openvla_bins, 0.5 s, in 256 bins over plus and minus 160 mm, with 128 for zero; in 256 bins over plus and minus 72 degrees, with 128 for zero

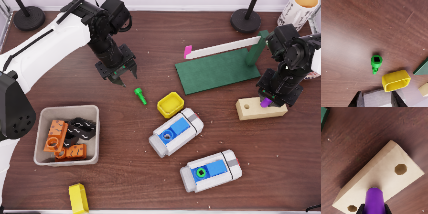R 307 -18 731, 1 41 91, 78 56 -26, 21. L -93 -81 743, 34 49 80, 81 -59 2, 36. Camera 723, 0 -43 -90

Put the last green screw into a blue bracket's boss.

128 128 128 128 128 128 0 130 124 130 129 129 128 97
